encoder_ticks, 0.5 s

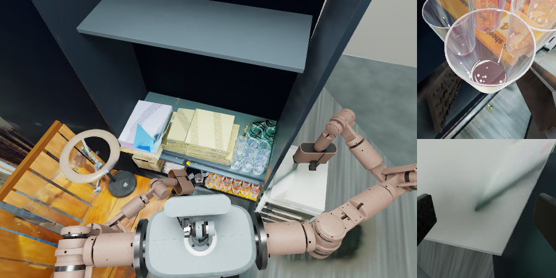R joints -14 25 32 -105 90 110 -138, 346 -493 393, -1 2 -100, 6 100 2, 82. L joints -97 -91 142 -81 -20 43 20, 442 18 67, 30 -64 -71, -91 -42 0, 47. Camera -127 -18 1483, 51 -3 -86, -6 -100 0
1888,2329,2417,849,3077,3301,479,82,940,1014,3658,1124,1825,2542,2281,47

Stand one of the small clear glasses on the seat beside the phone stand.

1888,2329,2417,849,3077,3301,479,82,1103,930,3599,994,2125,2602,2115,42
